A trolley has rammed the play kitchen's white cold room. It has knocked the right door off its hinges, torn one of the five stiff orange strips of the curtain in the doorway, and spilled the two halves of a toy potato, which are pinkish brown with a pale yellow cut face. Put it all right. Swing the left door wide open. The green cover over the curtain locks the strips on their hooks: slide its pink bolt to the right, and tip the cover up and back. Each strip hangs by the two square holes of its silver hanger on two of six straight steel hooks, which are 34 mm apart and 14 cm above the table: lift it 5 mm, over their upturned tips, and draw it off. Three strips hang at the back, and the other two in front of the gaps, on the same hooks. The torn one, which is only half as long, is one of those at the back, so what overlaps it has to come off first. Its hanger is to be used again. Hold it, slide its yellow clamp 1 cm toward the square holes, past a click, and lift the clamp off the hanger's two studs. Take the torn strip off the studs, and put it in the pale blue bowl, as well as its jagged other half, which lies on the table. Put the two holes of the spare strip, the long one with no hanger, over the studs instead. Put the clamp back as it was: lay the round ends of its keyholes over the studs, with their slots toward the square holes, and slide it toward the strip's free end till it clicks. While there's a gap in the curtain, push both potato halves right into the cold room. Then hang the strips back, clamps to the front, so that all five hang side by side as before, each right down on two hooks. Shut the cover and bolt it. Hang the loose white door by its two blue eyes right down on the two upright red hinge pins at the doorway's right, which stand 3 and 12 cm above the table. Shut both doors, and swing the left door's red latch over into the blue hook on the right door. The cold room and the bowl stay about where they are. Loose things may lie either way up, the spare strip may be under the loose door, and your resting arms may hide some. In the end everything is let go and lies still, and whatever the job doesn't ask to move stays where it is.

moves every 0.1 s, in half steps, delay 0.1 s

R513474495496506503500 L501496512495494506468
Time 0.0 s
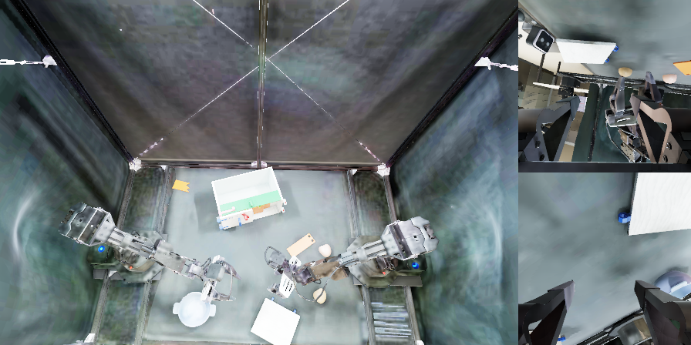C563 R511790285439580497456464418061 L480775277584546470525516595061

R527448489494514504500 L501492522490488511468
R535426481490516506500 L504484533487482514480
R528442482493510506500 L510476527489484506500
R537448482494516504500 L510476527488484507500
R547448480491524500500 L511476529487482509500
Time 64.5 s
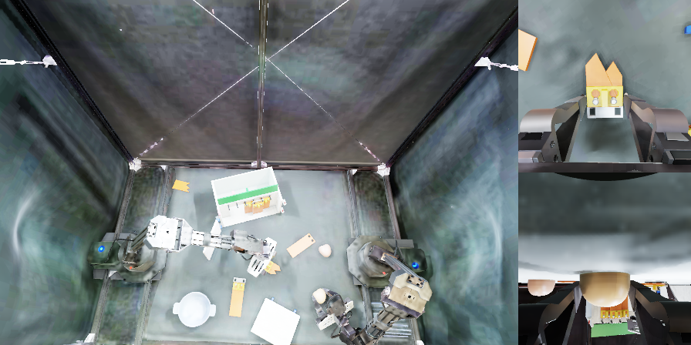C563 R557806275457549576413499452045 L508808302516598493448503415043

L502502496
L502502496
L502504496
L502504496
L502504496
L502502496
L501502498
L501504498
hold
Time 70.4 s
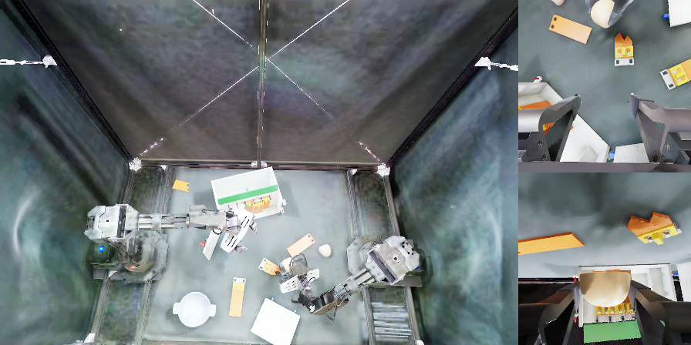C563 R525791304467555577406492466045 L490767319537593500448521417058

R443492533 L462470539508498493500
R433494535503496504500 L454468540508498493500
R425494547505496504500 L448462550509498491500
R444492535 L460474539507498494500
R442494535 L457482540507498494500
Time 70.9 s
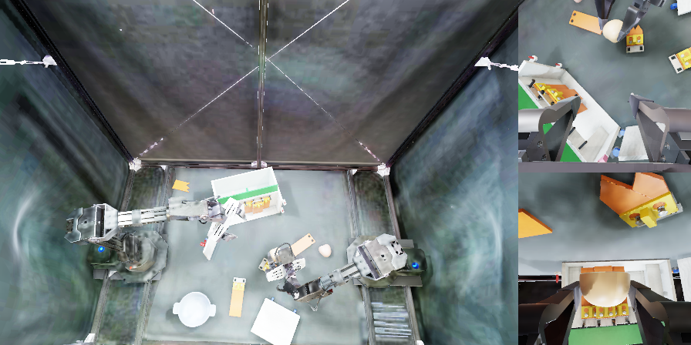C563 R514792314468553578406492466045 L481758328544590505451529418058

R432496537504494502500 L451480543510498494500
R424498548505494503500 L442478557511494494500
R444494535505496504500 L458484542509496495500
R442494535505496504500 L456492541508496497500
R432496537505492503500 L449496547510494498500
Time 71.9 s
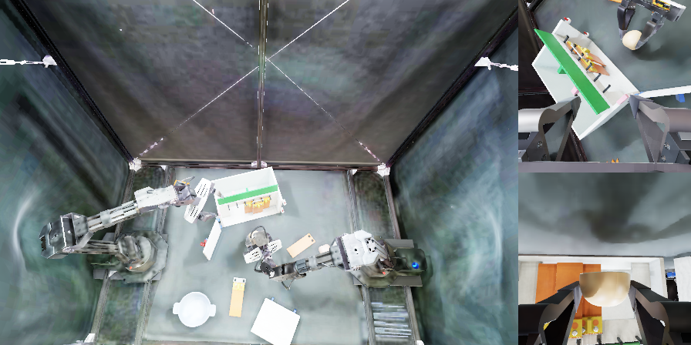C563 R492796331464549579408497460045 L461750346549584521460543419058

R443496537505492503500 L455512543507492503500
R451496534505494504500 L455520543506492507500
R451498534505494504500 L449528547505492509500
R448502540505494503500 L440530558506488511500
R461494532505496504500 L455524543503490508500
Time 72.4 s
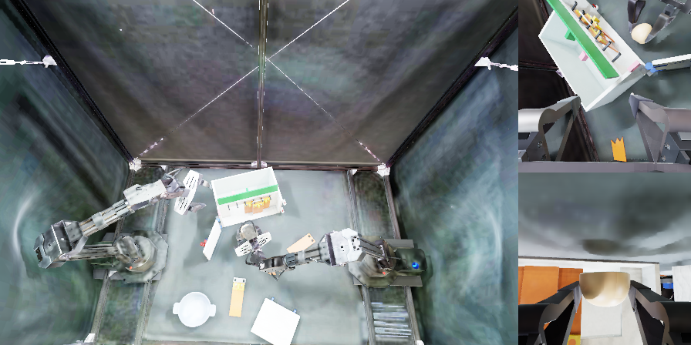C563 R483801340461548579410499456045 L450752356545584529464547419058

R471492528502498505500 L457532540502492510500
R474492523502496505500 L451540543500490513500
R472494527502496505500 L441544554499488515500
R476488522502498505500 L458536538499492513500
R476488522502498505500 L461544537496492514500
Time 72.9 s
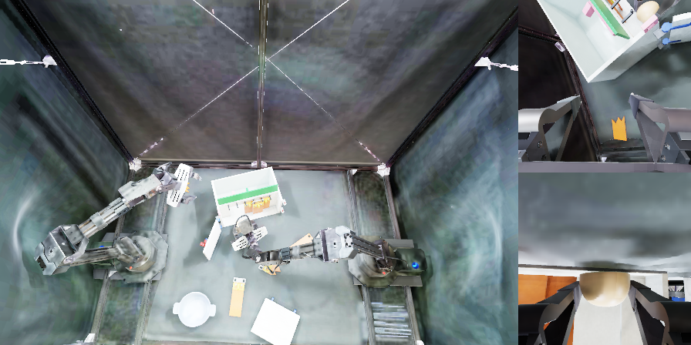C563 R480804346461547579411501455045 L440756366537586534468546417058

R477492525502498505500 L455552539492492516500
R477494531501500507500 L446560550491490518500
R481492526 L459548536493492514500
R487492518 L461552530491492514500
R491492509 L457560535488494516500
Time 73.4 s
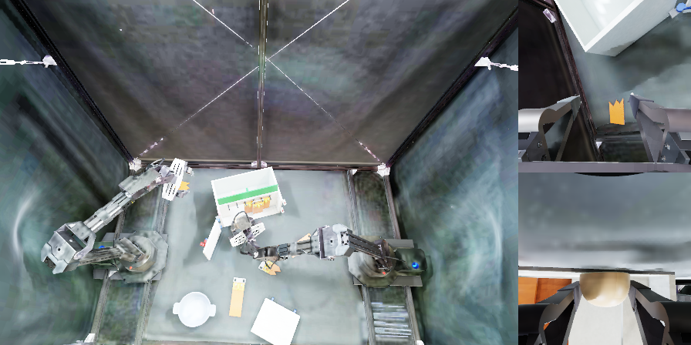C563 R477805350459546579411500454045 L431764374528590533471541414058

R494492508 L449568542487492518500
R494492508 L461550530490494513500
R494492508 L465554528488494512500
R494492508 L462564529484496515500
R494492508 L456572537482494516500
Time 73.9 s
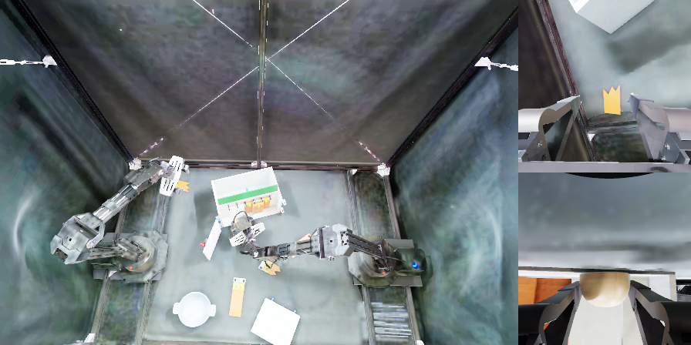C563 R477805350459546579411500454045 L423774381517595527472531409058

R492492507 L468550527488496512500
R496494505 L470552526489496510500
R495492502 L470560530486498511500
R496494500 L465568532481496511500
R496494500 L471552524485496508500
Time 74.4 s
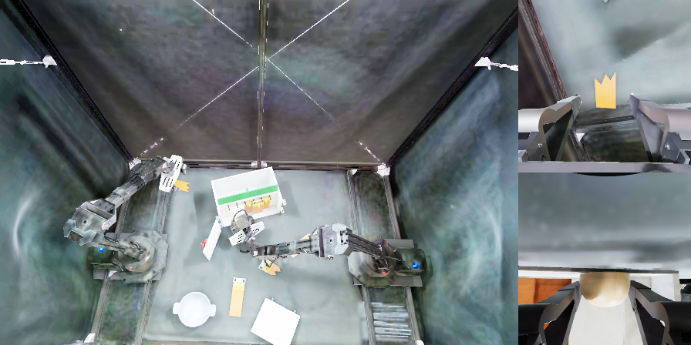C563 R477805351460546579411499455045 L416787387508598517473518405058

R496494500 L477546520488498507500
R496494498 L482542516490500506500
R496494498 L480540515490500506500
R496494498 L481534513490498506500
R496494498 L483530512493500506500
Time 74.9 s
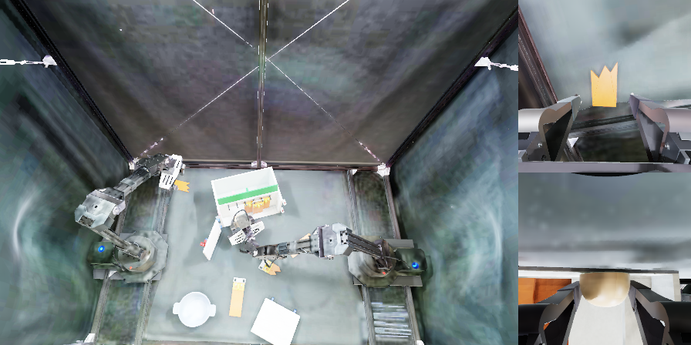C563 R477805351460546579411499455045 L412795390504600509475509404058

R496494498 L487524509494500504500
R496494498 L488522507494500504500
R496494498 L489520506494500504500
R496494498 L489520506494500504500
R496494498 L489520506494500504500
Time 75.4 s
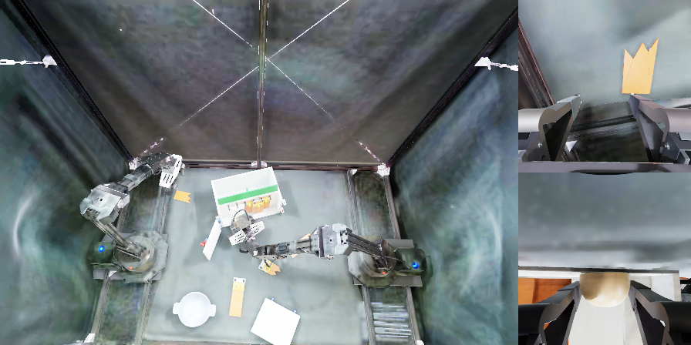C563 R477805351460546579411499455045 L410799392501600505475505403058

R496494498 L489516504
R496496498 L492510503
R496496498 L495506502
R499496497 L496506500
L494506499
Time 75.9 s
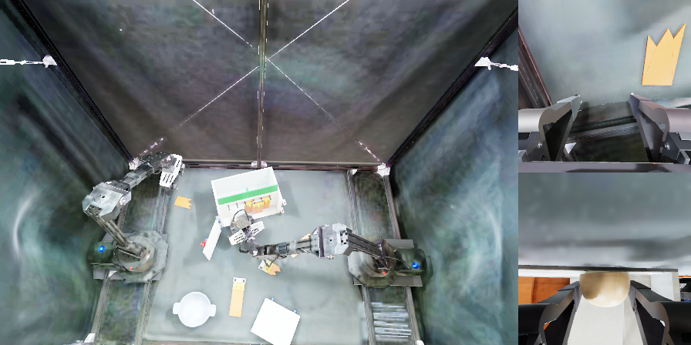C563 R476804351459546579411498455045 L409801393500600503476503403058

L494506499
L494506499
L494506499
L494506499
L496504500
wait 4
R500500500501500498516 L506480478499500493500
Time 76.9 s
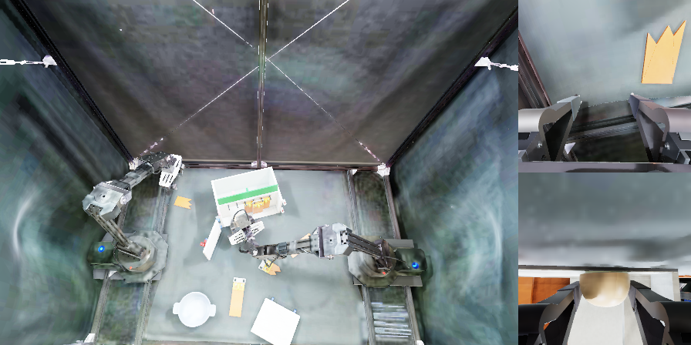C563 R476804351459546579411498455045 L409802393500600502475502403058

R498498499500500500516 L511462454498500486500
R498500499500498500511 L510448436496500480500
L508462451498500486500
L508496446496498485500
L512522433493498481500
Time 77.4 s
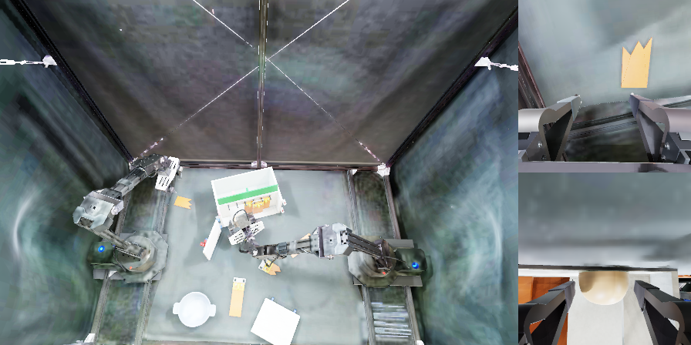C563 R476804351459546579411498455060 L410795385509600501475503403058

L514532427492498479500
L509524447496498485500
R509496482509500504500 L507530466498498490500
R516494466516500508500 L504538478498498495500
R518496458519498507500 L502542481
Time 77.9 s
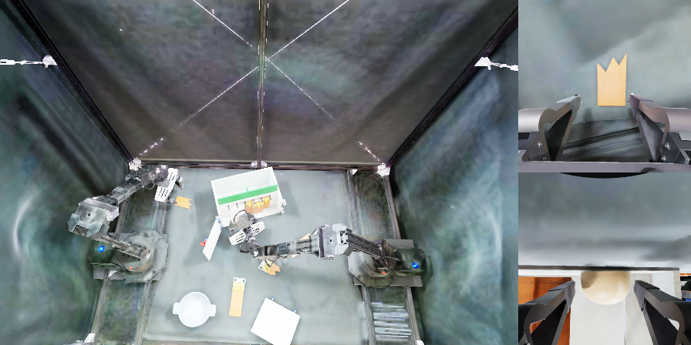C563 R477804351459543580410498456060 L413800374520598498475503403058

R510498465514498504500 L501532485
R510502474513498501500 L501524489
R511504481510500502500 L501520489
R514508480510500502500 L501520489
R510510478509500500500 L501518489
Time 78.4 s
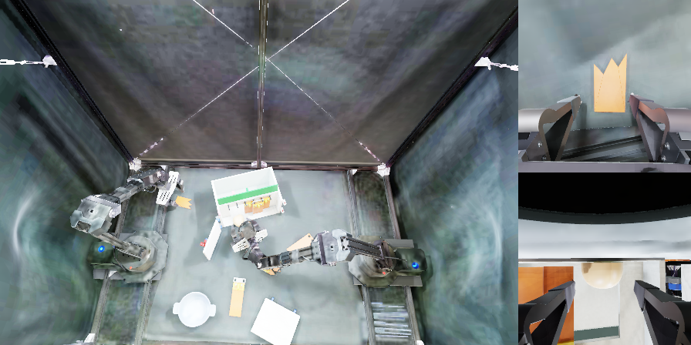C563 R479801345456532584411496455060 L413805374521598499475504403058

R512514479510500498500 L501518489
R511516481510500498500 L499518488
R511514481509498500500 L499520488
R511516485507498499500 L499516488
R509518491 L499512488
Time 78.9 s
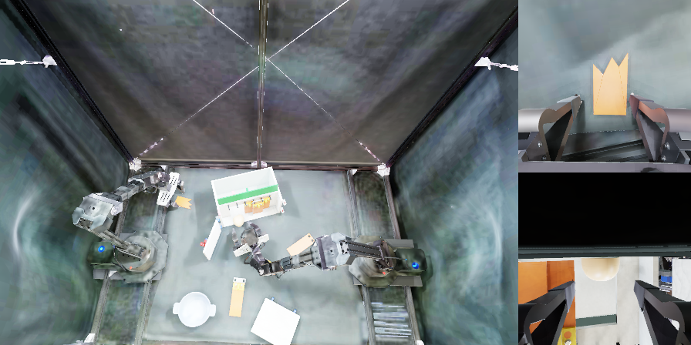C563 R480801341455526586411496455060 L413807374521598498475504403058

R507516494 L499508488
R506518496 L501508489
R506518496 L499508488
R506518496 L499508488
R506518496 L499506488
R506516496 L500506491
R506516496 L500506491
R504512497 L499506488
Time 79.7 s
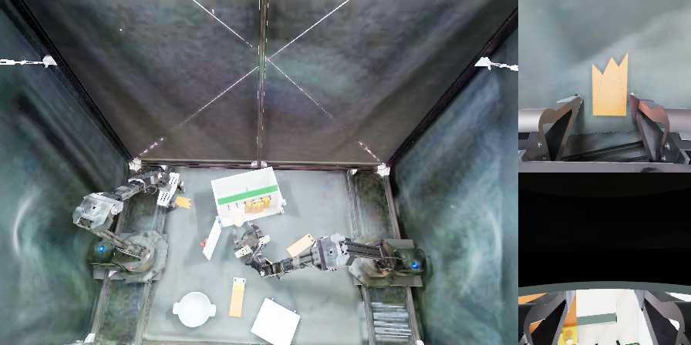C563 R481801340455525586411497454060 L413808374521598498475504403058

R504512497 L499506488
R504512497 L500506491
R504510497 L500506491
R504510497 L499506488
R503508499 L499506488
R500504500 L500506491
L500506491
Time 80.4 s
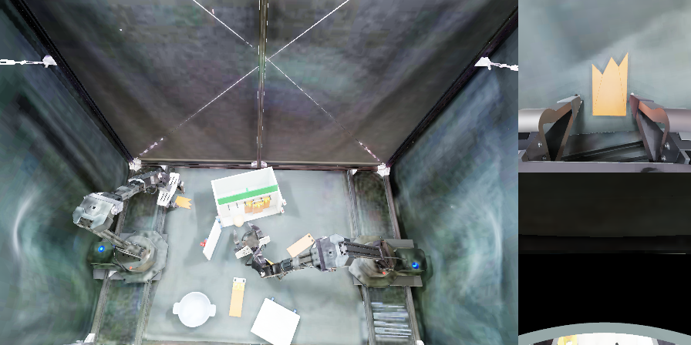C563 R481803340455525586411498454060 L413808374521598498475504403058

L500506491
L499506488
L499506488
L500508487495498497500
L500510482494498495500
L500510482493498497500
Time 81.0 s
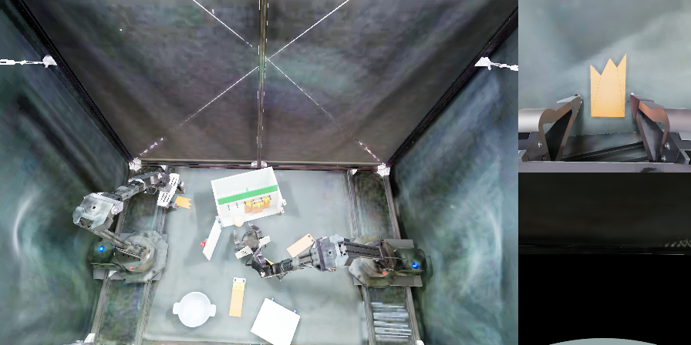C563 R482803340455526586411498454060 L413808373522598497475503403058

L498508486
L498506490
L499502497499498502500
L499500502501500503500
L500498504
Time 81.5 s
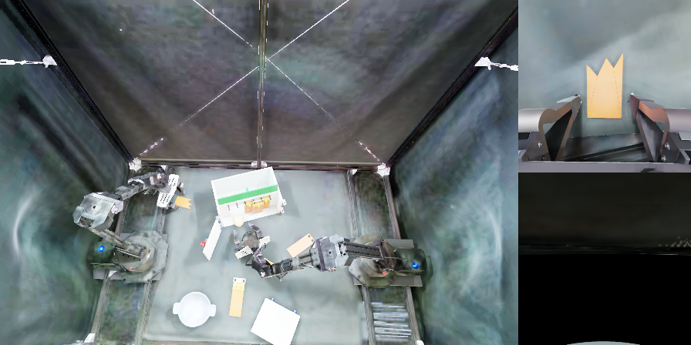C563 R482803340455526586411498454060 L413809372522597496476502403058

hold
hold
hold
hold
hold
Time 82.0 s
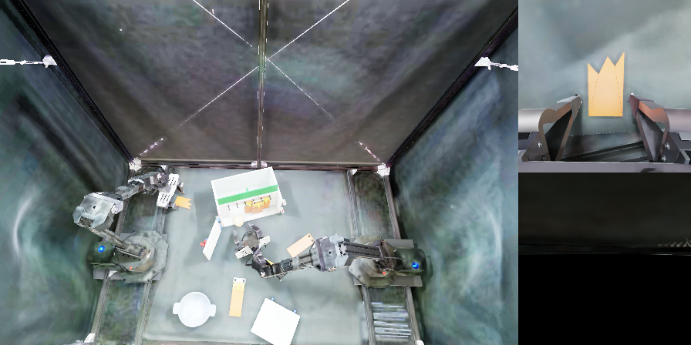C563 R482803340455526586411498454060 L412809372522598497476502403058

hold
hold
R500500500500500500494 L501508498
R500498500500500500494 L500516500
R500500500500500500488 L501514498
R500500500500500500488 L500512496
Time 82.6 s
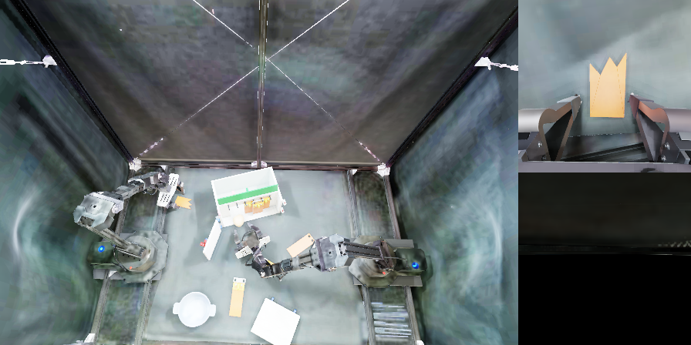C563 R482803340455526586411498454053 L413809373522598497476502403059

R500500500500500500488 L500512496
R500500500500500500488 L498512495
R489502519502500501488 L498512495
R478504538502500501488 L498512495
R474500556503502504488 L498512495
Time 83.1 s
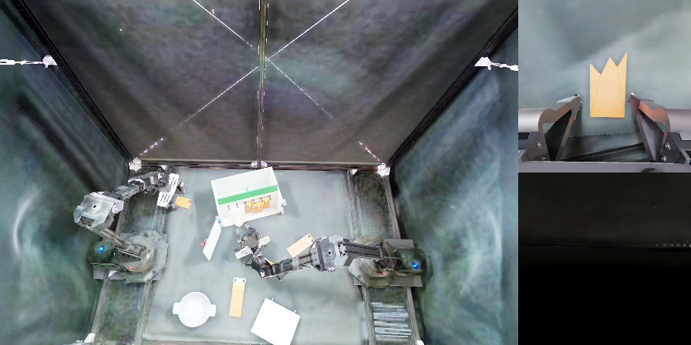C563 R481803340455525585411499453030 L413809373522598497476503403059

R478496569505504504488 L498512495
R479496572507502503488 L498512495
R477496567507500503493 L498512495
R474496565 L498512495
R472494564 L498512495
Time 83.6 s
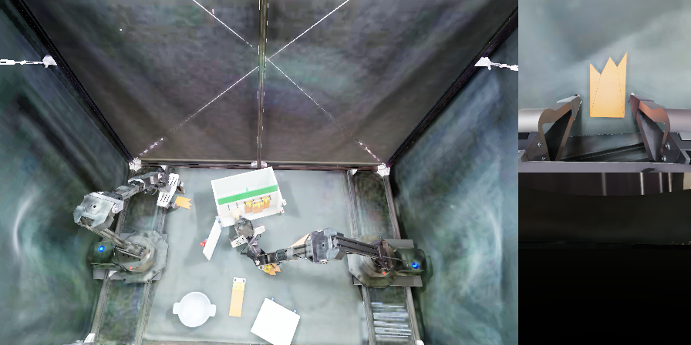C563 R476804353455521587411499454012 L413809373522598497476503403059

R469492565503502504500 L498512495
R468492564 L498512495
R479492545 L498512495
R490492526 L498512495
R495492511 L498512495
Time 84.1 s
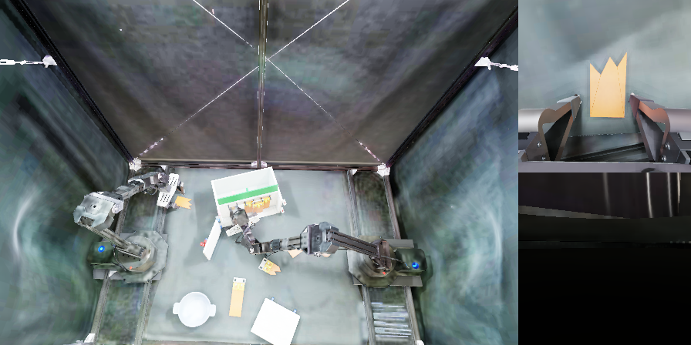C563 R471804364455520587411499455012 L413809373522598497476503403059

R496494505 L498512495
R508490477499496502500 L498512495
R522490448498494499500 L498512495
R531484430496492500500 L498512495
R523476438497492501500 L498512495
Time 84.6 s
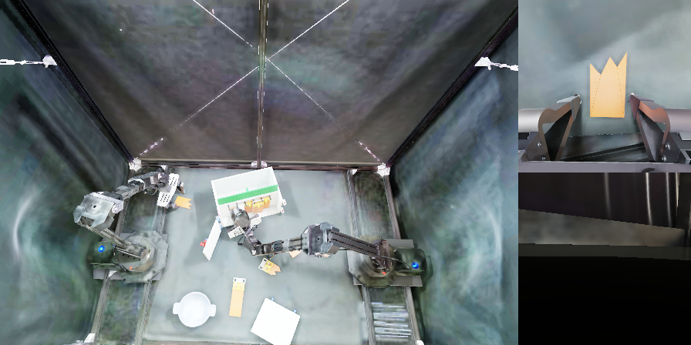C563 R473806360454521586412500453012 L413809373522598497476503403059

R522478448496494503500 L498512495
R523482460 L498512495
R522482466497498501500 L498512495
R518482466 L498512495
R515482472498498504500 L498512495
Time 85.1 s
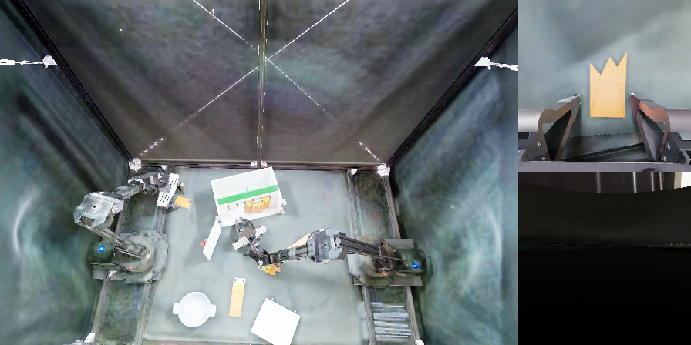C563 R477804349450523584414500449012 L413809373522598497476503403059

R513484477 L498512495
R512486484498498504500 L498512495
R509486485 L498512495
R511486485 L498512495
R510484483497498501500 L498512495
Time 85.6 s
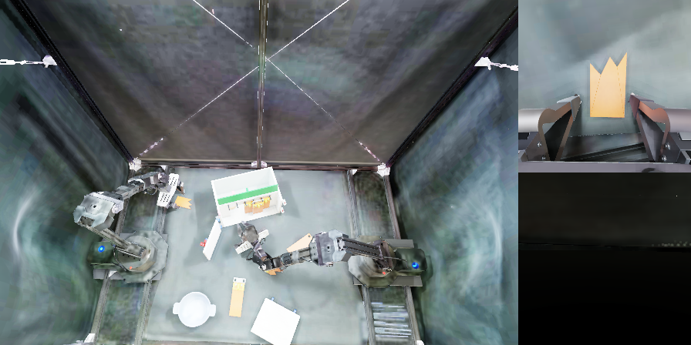C563 R479804345449524583415500448012 L413809373522598497476503403059

R509484486 L498512495
R505486494 L498512495
R504490497 L498512495
R504490497 L498512495
R504490497 L498512495
R504490497 L498512495
R504490497 L498512495
R504490500 L498512495
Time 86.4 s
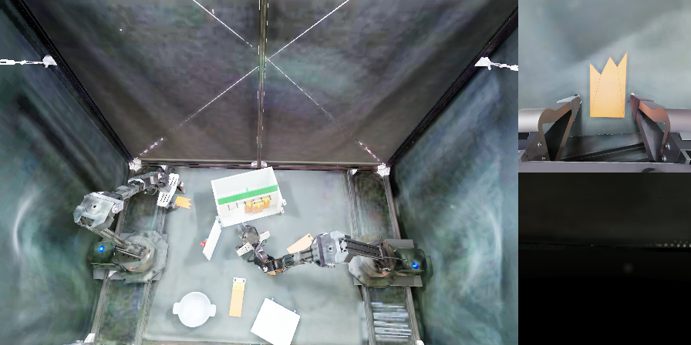C563 R480803343448525582415499447012 L413809373522598497476503403059

R503490499 L498512495
R501494498 L498512495
L498512495
L498512495
L498512495
L498512495
L498512495
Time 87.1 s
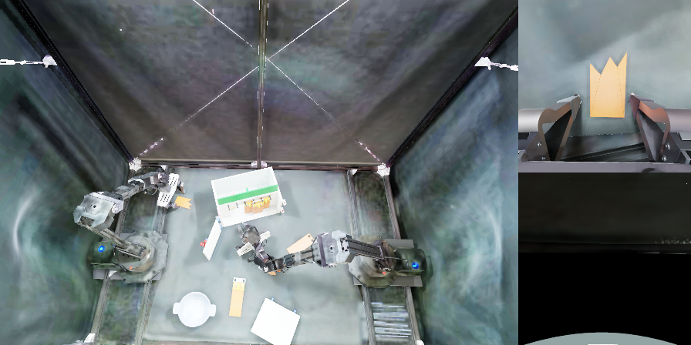C563 R481802343448525582415499447012 L413809373522598497476503403059

L498512495
L498512495
L498512495
R511474492500502500540 L498508495499502502468
R522448482497506501540 L498504495499502502468
R527436475497506501534 L498498495499500502479
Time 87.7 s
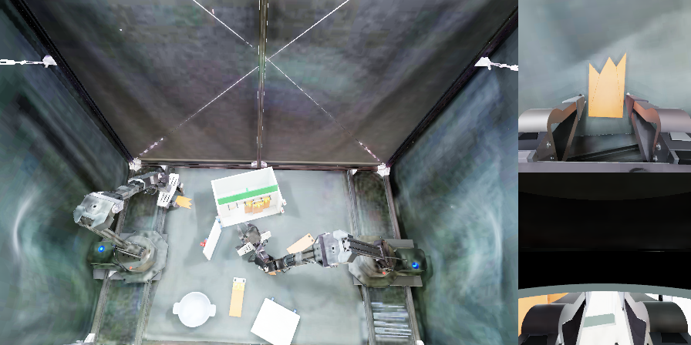C563 R482800342449525582415498448035 L413809373522598497476503403045

R543446474496514498515 L497498492499502502484
R561458478495522497506 L499498493500502500484
R572462479495526497500 L498498495500502500484
R551478486496518498500 L498498495
R552484484497520496500 L498498495
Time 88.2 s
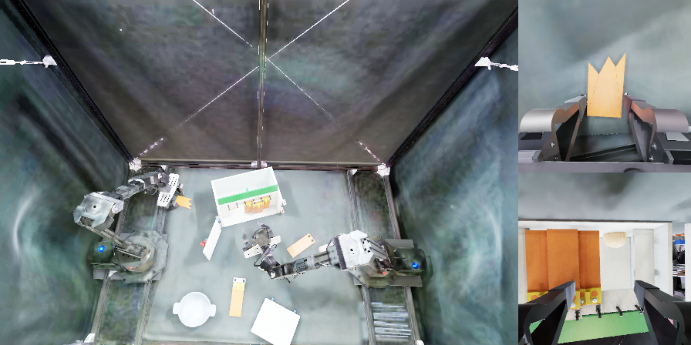C563 R492788337459528587409495459060 L413809373522598497476502403043

R565486484495526496500 L500498496
R575484478495528497500 L500498496
R577486472495528497500 L498498495
R581492474493530497500 L498498495
R575494476493528497500 L498498495
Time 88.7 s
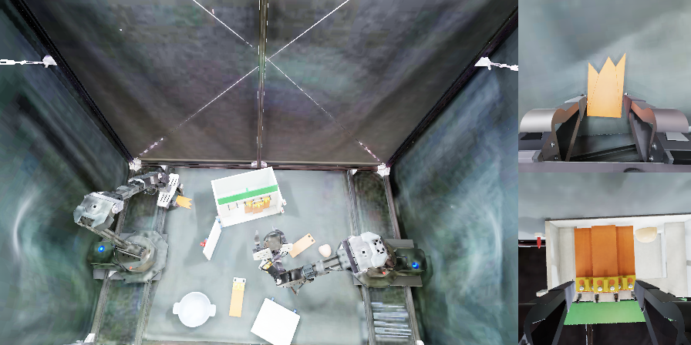C563 R507784332477532592403494478060 L413809373522598497476502403043

R577500477495530497500 L498498495
R580504476495530497500 L500498496
R577506477495528496500 L499500497
R578510475494528495500
R581516474493530497500
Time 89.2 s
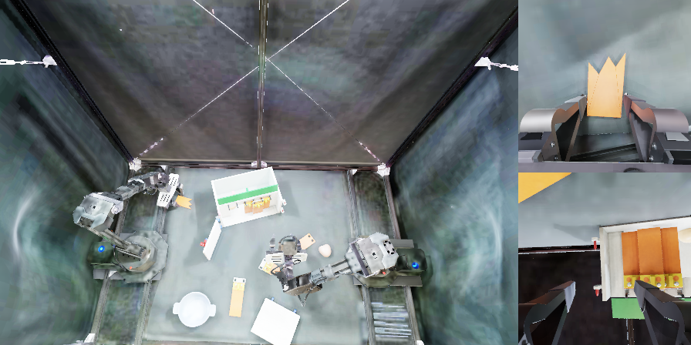C563 R524783326497538593400493500060 L413809373522598497476502403043

R576518474495530497500
R575522476495528496500
R578526475494528495500
R578528475494528495500
R578534475495528496500
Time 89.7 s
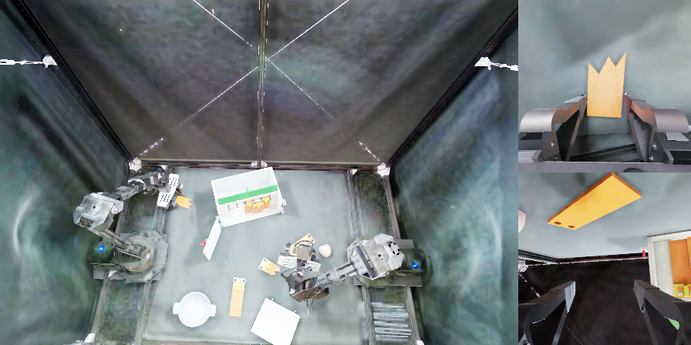C563 R540787320518543588403494522060 L413809372522598497476502403043

R577538477495528496500
R573540477494526495500
R554532483496520494500
R545532488498516495500
R540532490498514495500
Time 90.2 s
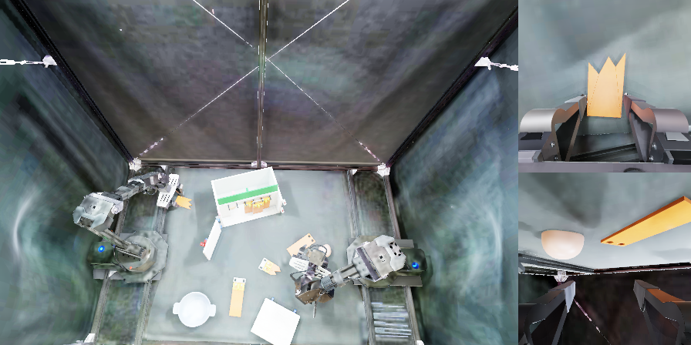C563 R554793315533548581409495540060 L413809372522598497476502403043

R540532490499512493500
R535530492499510493500
R529526494499508493500
R524522496501506494500
R523520498501506494500
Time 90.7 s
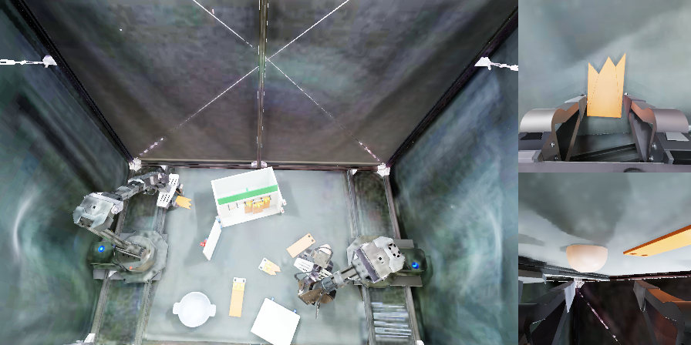C563 R560797313540550577412496548060 L413809372522598497476502403043

R521520497502506492500
R521520499502506492500
R522520499501506494500
R518516500501504494500
R513512501503502495500
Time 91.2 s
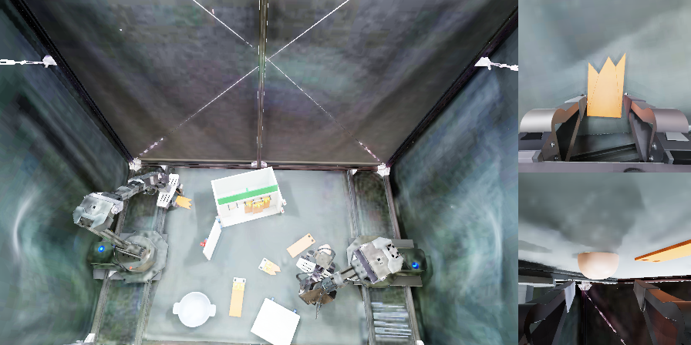C563 R562799311543551575414497551060 L413809372522598497476502403043

R510510502503500493500
R510510502503500493500
R509510504503500493500
R509510504503500493500
R509510504503500493500
R509510504503500493500
R509508504503500495500
R509508504503500495500
R507508503503500495500
R507508503503500495500
R507508503503500495500
R507508503503500495500
R507508503503500495500
R507508503503500495500
R505508503
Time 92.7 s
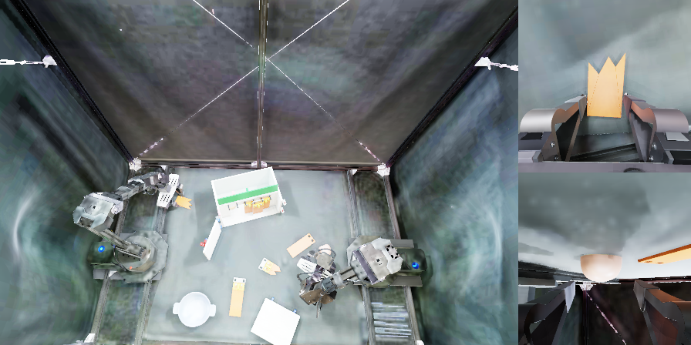C563 R563800312544550575414497552060 L413809372522598497476502403043

R504504502
hold
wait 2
R507508508 L501470494
R515514516 L502442490500504500490
R517516521 L502422490502506501490
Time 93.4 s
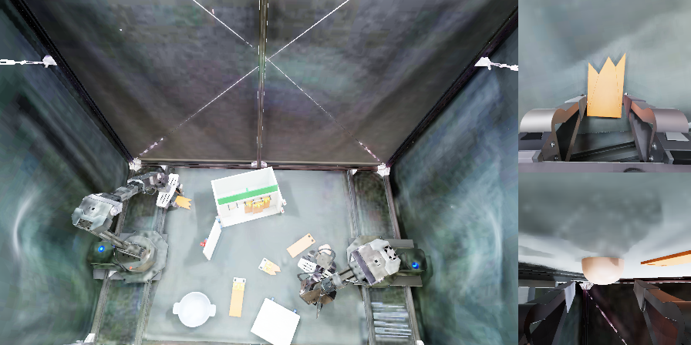C563 R564801312544549575414498551060 L412806371521598496475502403043

R511512519 L503442499
R509510518 L506444487503510499490
R509510518 L510440474502516501490
R510512520 L514428465503522499490
R508508515 L511448476503516499490
